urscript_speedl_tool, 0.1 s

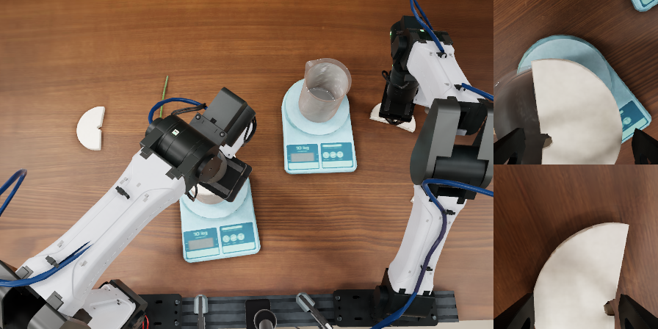R 350 872 402, 20 98 -7, -31 0 -95, 55. L -44 712 211, 11 98 18, 85 0 -53, 68. Camera 889, 1 95 30, 100 -1 0

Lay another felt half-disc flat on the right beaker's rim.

speedl(in_tool([0.000, 0.000, 0.000, 0.00, 0.00, 0.00]), a=5) # right
rq_move(215) # right
speedl(in_tool([0.016, -0.003, -0.014, 0.05, 0.07, 0.03]), a=5) # left
rq_move(66) # left
